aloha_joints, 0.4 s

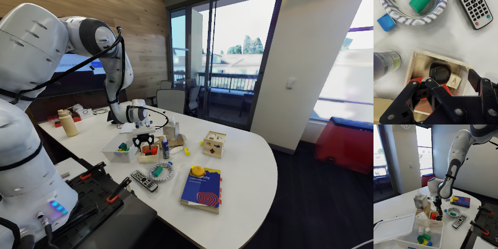R joints -1 40 10 -124 -28 151 -20, 485 84 99, -14 -13 -98, -78 63 3, 60. Camera -7 -537 643, 78 45 -43, 50 -87 -1
[-0.024, 0.695, 0.176, -2.158, -0.492, 2.632, -0.341, 0.68]

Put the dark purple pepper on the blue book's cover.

[-0.016, 0.712, 0.162, -2.149, -0.534, 2.661, -0.314, 0.69]
